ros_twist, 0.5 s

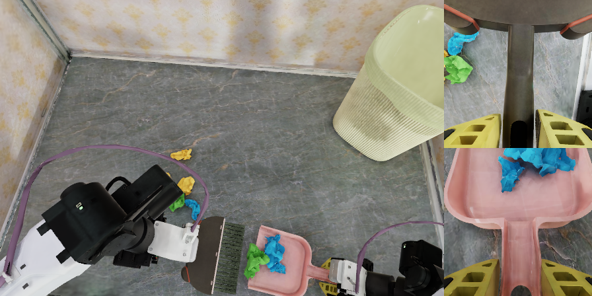R 147 -232 52, 12 72 -68, 99 -17 0, 25. L 175 136 171, -4 -8 -100, -100 3 4, 23. Camera 142 -1 757, 39 4 -92, 9 -100 0

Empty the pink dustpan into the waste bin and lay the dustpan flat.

right_twist: {linear: {x: 0.001, y: 0.003, z: 0.004}, angular: {x: 0.05, y: 0.00, z: -0.01}}
right_gripper: {position: 0.000}
left_twist: {linear: {x: 0.000, y: 0.004, z: 0.001}, angular: {x: -0.01, y: 0.00, z: 0.01}}
left_gripper: {position: 0.000}
